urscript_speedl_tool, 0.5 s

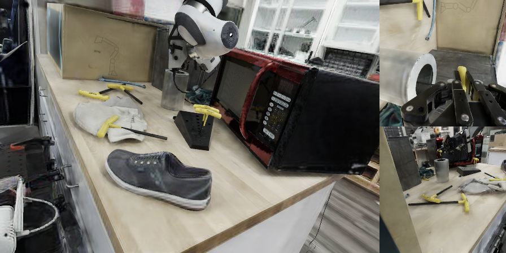R -40 89 940, -44 31 84, -16 -95 27, 14. Camera 305, 7 38 92, 98 -18 0

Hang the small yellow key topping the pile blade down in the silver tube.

speedl(in_tool([0.001, -0.032, 0.008, 0.00, 0.00, 0.00]), a=5)
rq_move(254)
